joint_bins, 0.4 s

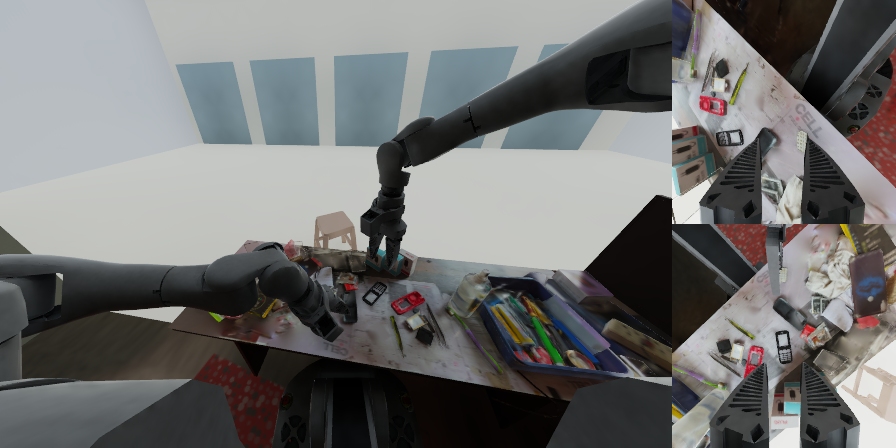R joints 54 -29 -136 -102 35 -12 59, 348 -116 163, 0 0 -100, 77 63 0, 59. L joints 13 65 92 -150 33 32 -63, 206 33 49, 24 -31 -92, -53 75 -40, 78. Base. Camera -120 24 608, 84 1 -54, 0 -100 -2

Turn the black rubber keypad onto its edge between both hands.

128 128 128 128 128 128 128 128 109 110 139 137 118 137 122 232 128 128 128
